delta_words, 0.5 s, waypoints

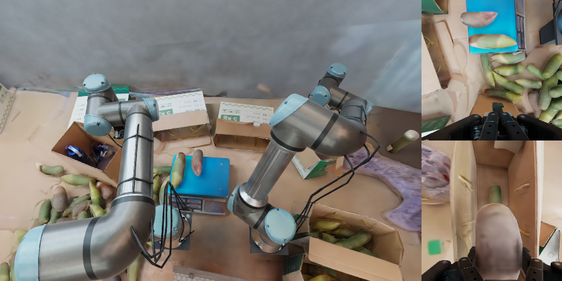R 531 962 731, 0 100 0, -95 0 -31, 64. L -365 819 516, 0 100 0, -15 0 -99, 1. Camera 1272, -1 86 51, 100 1 0

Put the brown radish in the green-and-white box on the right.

R left 1 down 178 away 2 close 41 L right 0 close 1
